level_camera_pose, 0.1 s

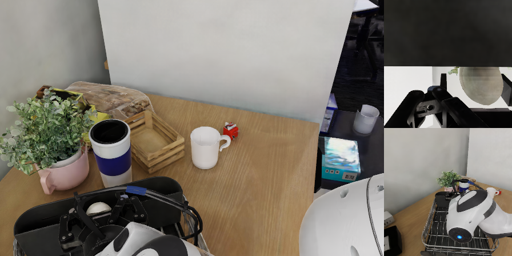R -167 562 474, -33 18 93, -94 1 -33, 65. Camera 736, 0 64 76, 100 0 0
R458640368467518593406501467065

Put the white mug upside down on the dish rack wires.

R464635361471522593405502469064
